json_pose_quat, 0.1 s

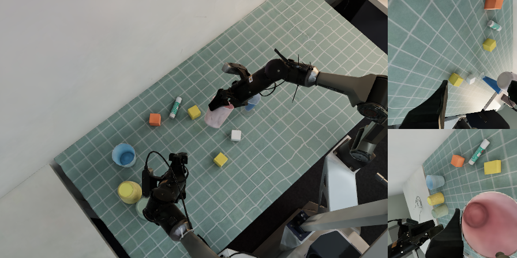R 382 -28 174, 25 66 -71, -23 -67 -71, 72. L 310 191 156, 27 -54 -80, 58 -57 58, 89. Camera 150 282 1161, 22 -19 -96, -65 -76 0
{"right": {"position": [0.382, -0.028, 0.174], "rotation": [0.376, -0.911, 0.156, -0.073], "gripper": 0.072}, "left": {"position": [0.310, 0.191, 0.156], "rotation": [0.316, 0.885, 0.341, 0.034], "gripper": 0.089}}

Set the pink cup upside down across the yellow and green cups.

{"right": {"position": [0.368, -0.026, 0.194], "rotation": [0.439, -0.865, 0.240, -0.036], "gripper": 0.032}, "left": {"position": [0.314, 0.153, 0.171], "rotation": [0.387, 0.837, 0.385, -0.034], "gripper": 0.090}}
